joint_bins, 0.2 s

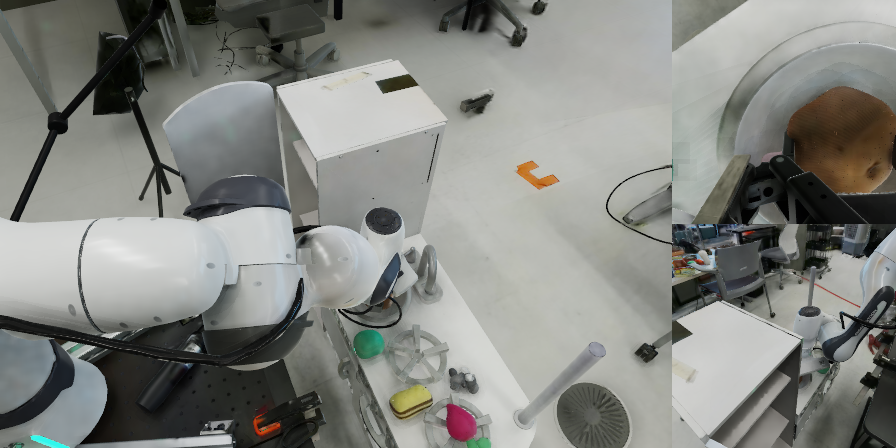R joints -14 89 28 -77 -63 155 71, 607 170 7, 7 11 -99, 43 90 13, 65. Camera 312 -354 1029, 21 58 -78, 94 -34 0

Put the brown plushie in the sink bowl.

130 130 126 131 131 129 126 72
